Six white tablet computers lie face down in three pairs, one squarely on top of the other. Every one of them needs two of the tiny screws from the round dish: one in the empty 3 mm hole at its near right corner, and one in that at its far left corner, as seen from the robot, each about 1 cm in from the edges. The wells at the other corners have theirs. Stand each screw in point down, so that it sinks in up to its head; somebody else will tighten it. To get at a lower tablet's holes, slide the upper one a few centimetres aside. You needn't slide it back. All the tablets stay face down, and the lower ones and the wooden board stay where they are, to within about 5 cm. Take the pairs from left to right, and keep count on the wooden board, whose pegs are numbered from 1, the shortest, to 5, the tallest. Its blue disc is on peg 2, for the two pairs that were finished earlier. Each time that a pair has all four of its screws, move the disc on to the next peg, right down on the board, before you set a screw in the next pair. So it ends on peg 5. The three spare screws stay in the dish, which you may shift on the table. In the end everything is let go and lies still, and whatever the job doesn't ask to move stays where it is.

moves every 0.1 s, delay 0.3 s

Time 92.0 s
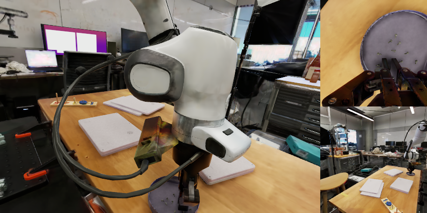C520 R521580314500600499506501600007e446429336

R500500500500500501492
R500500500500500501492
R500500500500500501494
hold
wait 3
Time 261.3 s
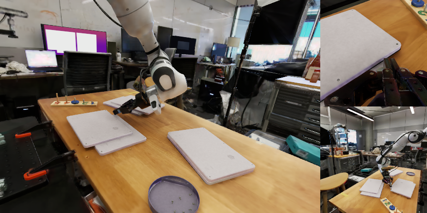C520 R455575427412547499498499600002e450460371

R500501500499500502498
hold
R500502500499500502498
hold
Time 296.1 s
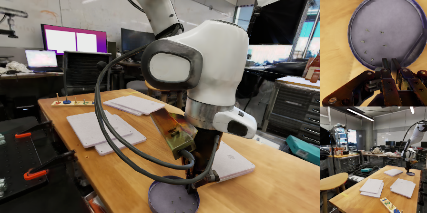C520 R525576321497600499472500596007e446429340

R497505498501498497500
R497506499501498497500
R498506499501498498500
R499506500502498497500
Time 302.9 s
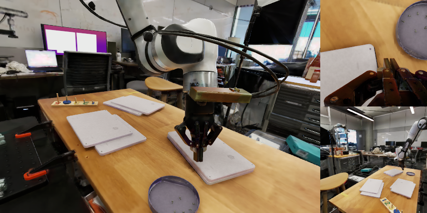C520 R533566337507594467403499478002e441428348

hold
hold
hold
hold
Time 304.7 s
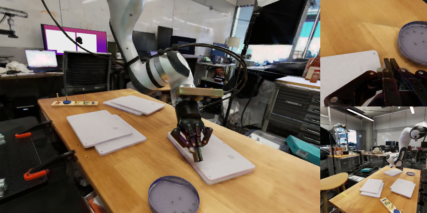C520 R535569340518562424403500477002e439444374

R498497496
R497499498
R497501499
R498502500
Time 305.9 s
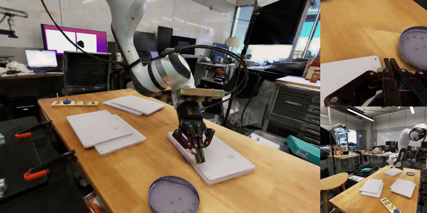C520 R535568338517560422402499478002e440446375

hold
R506502493
R512503485499499500497
R516505481
R519507480498499500498
R517508486
R514508492498497500497
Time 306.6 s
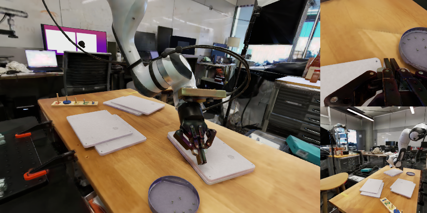C520 R537568335516559421402500480002e441447374

R510507497498497500497
R508506500498496500497
R506505501498497500497
R506503501498497499498
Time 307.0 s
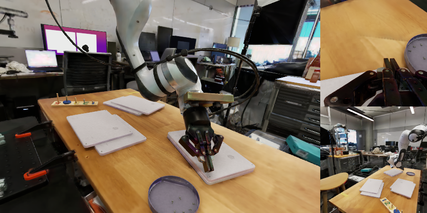C520 R540570331515558420402500481002e443449373

R505503501498497499498
R504502501497497499497
R504502501497498499498
R503501502497498499497
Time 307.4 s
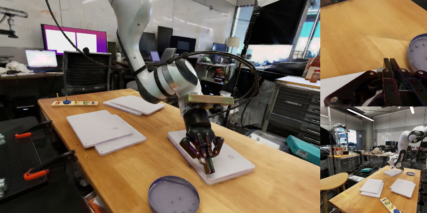C520 R540571331516557419402499480002e444451374

R503500501497499499498
R502499500497499498497
R502498499496500498497
R501498498496500498498
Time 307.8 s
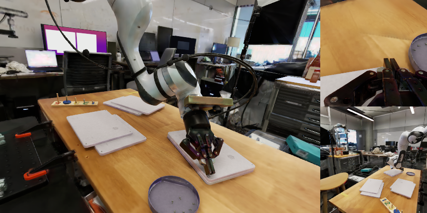C520 R541572332517556419402499478002e444452375

R500499499497500499498
hold
R499501500498501499497
hold
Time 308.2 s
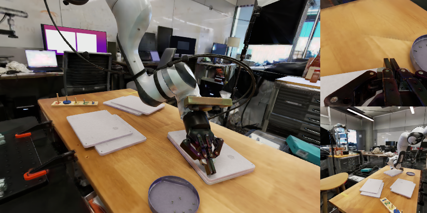C520 R541572332519553417403499477002e444454376

R500501500498500499498
hold
R500501500498500500497
hold
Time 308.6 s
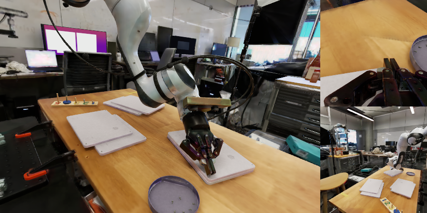C520 R541572332519551416402500478002e443455377

R500501500498500500497
hold
R499502500498500500497
hold
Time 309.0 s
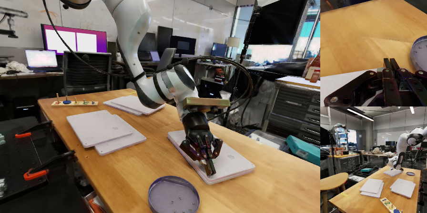C520 R541572332519550415402500478002e443456378

R499501500498500499497
R500501501
R500501500497500499498
hold
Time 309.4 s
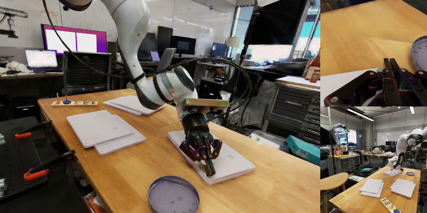C520 R541572332519548415402499478002e443457378

R500501500
R500501500498500500498
R500502500
R500502500498500500498
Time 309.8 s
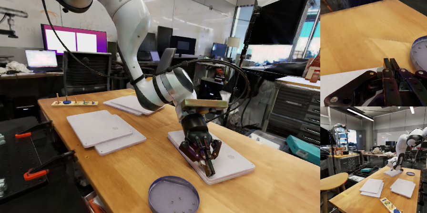C520 R541573332520546413402500478002e443458379

R500503500
R500503500498500499497
R500503500
R500503500
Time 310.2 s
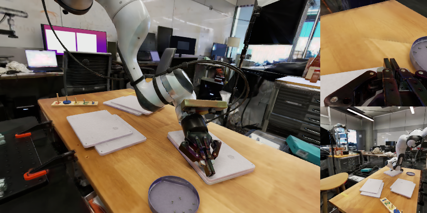C520 R541573332519545413402499478002e443460380

R500503500
R500503500
R500503500
R500503500
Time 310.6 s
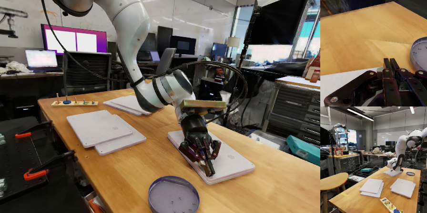C520 R541573332520543412402500478002e443460380

R500503500
R500503500
R500499500
R500495500
R500491500
R500487500
R497484503503500501498
R493481507506500502497
R486481514512500504497
R478481519517500506498
R475490518518500507497
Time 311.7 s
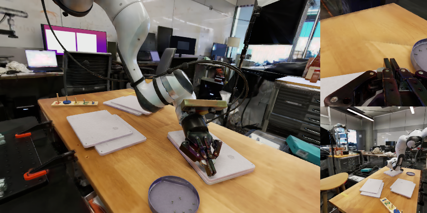C520 R542571332520543412402501478002e443459380

R473498516517500507498
R476502511513500506498
R480503506510501506498
R484502503508501505498
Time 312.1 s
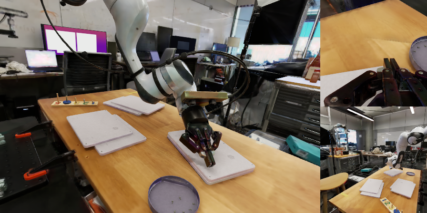C520 R540568336521552417403503477002e441453378

R487501503507501505498
R488500503507501505497
R489500503506501505498
R491498503505500504497
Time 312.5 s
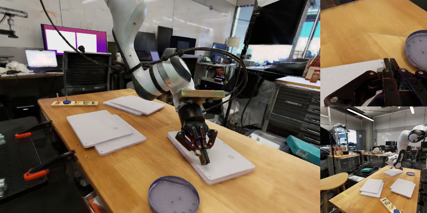C520 R538569337520555419403502477002e440449377

R494497502504500502498
R496497501
R497499500
hold
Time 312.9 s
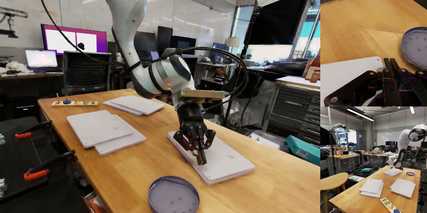C520 R536569338518559421403500478002e440447375

R501502500
R502502500
R503502500
R503501499
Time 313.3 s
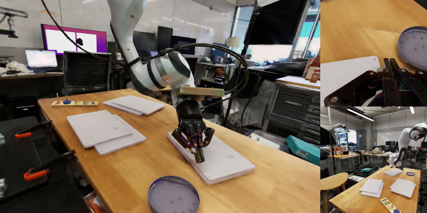C520 R535568338517561422402500478002e439445374

R503501499
R503501499
R503501499
R503501500
R503501500
R503500500
R504500501
R503499500
